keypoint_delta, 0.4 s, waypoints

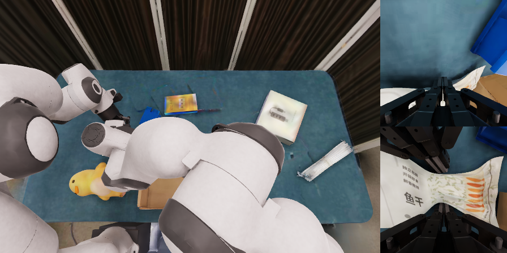R -268 849 212, -2 99 11, 100 2 1, 1. L -276 844 289, 39 81 -44, 92 -38 12, 1. Camera 874, 0 93 36, 100 0 0

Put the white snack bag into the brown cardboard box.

R499500506505501501496501501 L500501494496501498504497500
